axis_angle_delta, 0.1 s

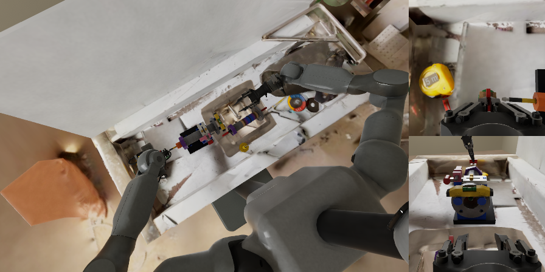R 452 -147 140, 3 88 -47, 100 -3 0, 46. L 448 333 138, 26 0 -97, 0 -100 -1, 7. Camera 264 182 1069, 16 -9 -98, -52 -85 0

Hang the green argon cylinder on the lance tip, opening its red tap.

right position: 0.0 0.0 0.0; gripper: 4.6
left position: 0.0 0.0 0.0; gripper: 0.0
